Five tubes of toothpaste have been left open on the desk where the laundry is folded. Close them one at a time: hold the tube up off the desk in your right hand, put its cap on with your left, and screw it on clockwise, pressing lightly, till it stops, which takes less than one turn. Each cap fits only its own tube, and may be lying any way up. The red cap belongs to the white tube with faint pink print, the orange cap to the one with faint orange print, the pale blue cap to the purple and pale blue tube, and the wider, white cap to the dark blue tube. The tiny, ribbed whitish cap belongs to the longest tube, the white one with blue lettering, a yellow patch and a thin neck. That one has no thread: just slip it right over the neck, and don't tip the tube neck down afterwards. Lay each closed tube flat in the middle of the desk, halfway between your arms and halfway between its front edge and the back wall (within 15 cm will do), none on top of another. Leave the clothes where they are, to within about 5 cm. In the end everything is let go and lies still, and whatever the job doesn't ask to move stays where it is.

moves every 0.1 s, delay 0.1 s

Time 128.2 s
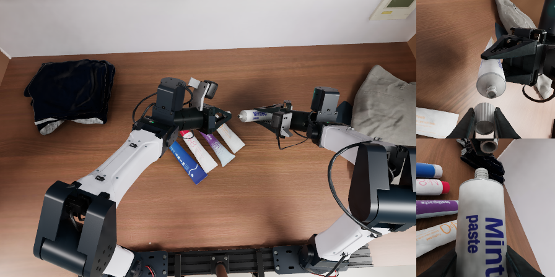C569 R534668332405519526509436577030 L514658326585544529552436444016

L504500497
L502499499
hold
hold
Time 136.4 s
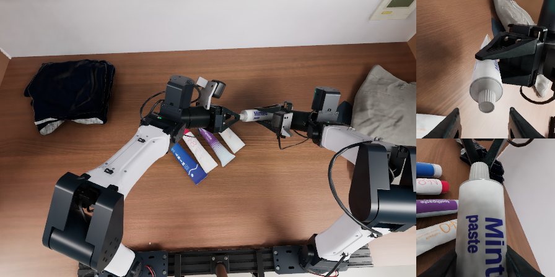C569 R534668332405519527509436577030 L518659326586545525551435444038

L494499490
L494499491
L496498494
L498498496
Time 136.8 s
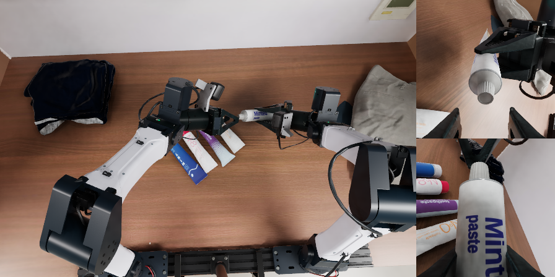C569 R534668332405519527509436577030 L517659324586545525551435444038

L499499497
hold
hold
hold
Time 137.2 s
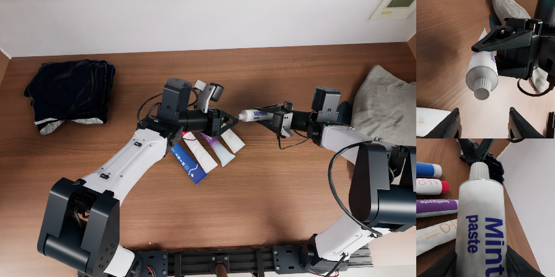C569 R534668332405519527509436577030 L517659324586545524550435443038

hold
L496498500
L492497499
R497503504496502498490 L473502507500492505500
R494506507492504497490 L457508514499484511500
R488515514480511493490 L437517523498474518500
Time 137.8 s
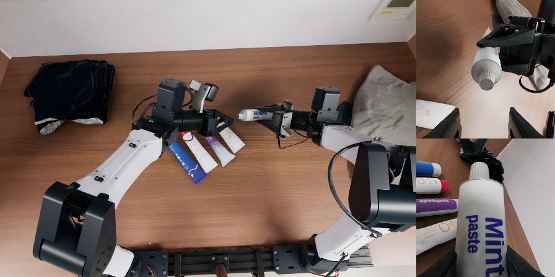C569 R533668333406520527509437577030 L511659324584547526554435446038

R484525519469518490490 L425523529498467523500
R482532525462527488490 L416527526497464527500
R484536529458534487490 L410528521496463529500
R488537530457542488490 L406524512495463530500
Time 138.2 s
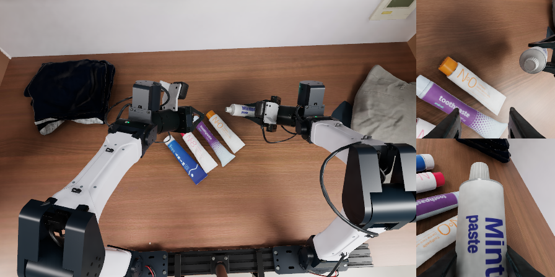C569 R526673338413536533515457589030 L489665330561565546579447470038

R493537530459548489490 L404521505495463531500
R498535529465554493490 L414515499495468528500
R501534528470558496490 L423512495496472526500
R506543523477552497490 L445508496497479519500
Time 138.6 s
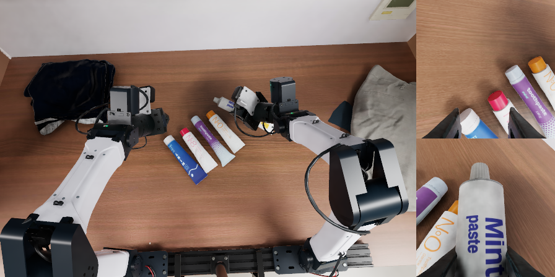C569 R518683345437561547554491584030 L459671330520581556596473505038

R510549519483545496490 L462505496498485514500
R515545513489532496490 L478503499499490509500
R516535508493521495490 L486503499499493506500
R514520506497512496490 L490503500499495504500
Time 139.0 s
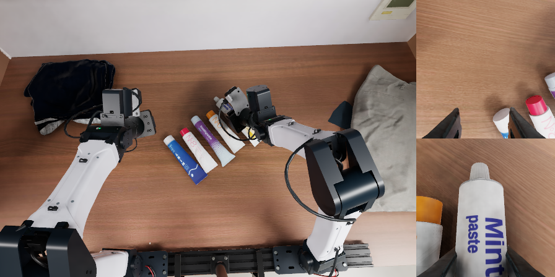C569 R517695348455570555577499564030 L452671329508582556597482513038

R511512504498507497490 L492502500499495503500
R507508503499505498490 L493502500499496502500
R506505503500503498490 L494502500499496502500
R506504503500503498490 L495502501499497502500
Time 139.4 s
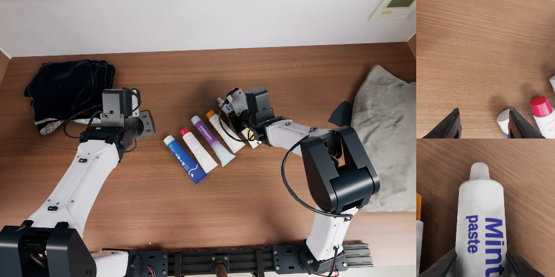C569 R519698349459572556581500559030 L451672329505583556597484515038

R505504502500503498490 L497502501
R505504503500503498490 L498501501
R504504502
R503502502
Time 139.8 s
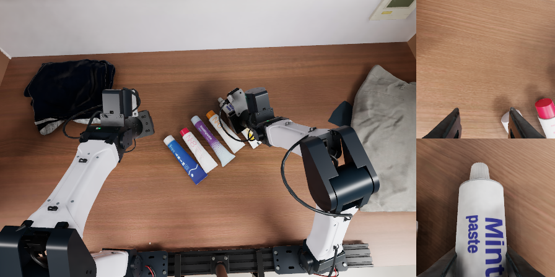C569 R520699349460572557581499558030 L450672329503583555597485517038

R502500501 L501500502
L501500502
L501500502
L501500502
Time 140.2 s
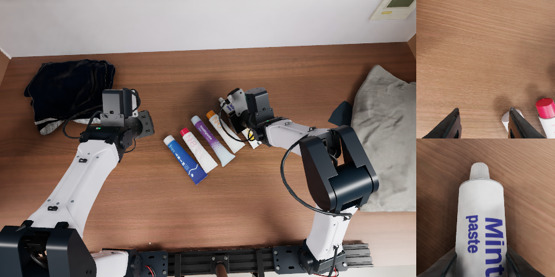C569 R520699350462573557582499557030 L450672328503583555597485517038

L501500502
L501500502
L501498502
L501498502
L501497502
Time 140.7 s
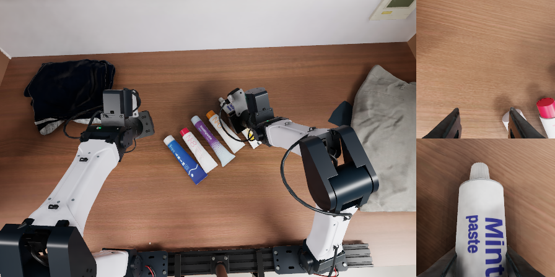C569 R520699350462573557582499557030 L450672328503584555597485517038

L501498501
hold
hold
hold
R500501500500500500515
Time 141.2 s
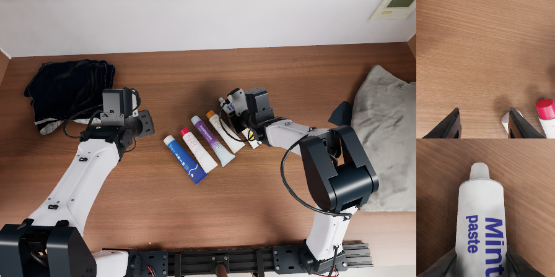C569 R520699350462573557582499557030 L450672329503583555597485517038

R500501500500500500515
R500501500500500500512
R501502498
R501502498
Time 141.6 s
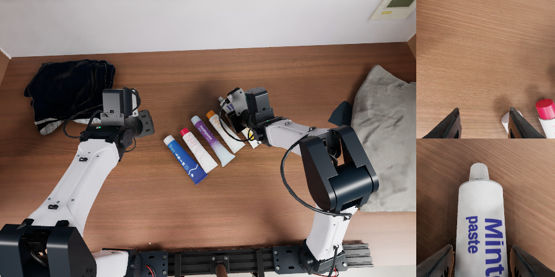C569 R520698350461572558582498557044 L450672329503583555597485517038

R501502498
R500502498
R500502498
R501498498
R501493499
R503473497
R504450498
R523431501503505500500
R542422506506510499500
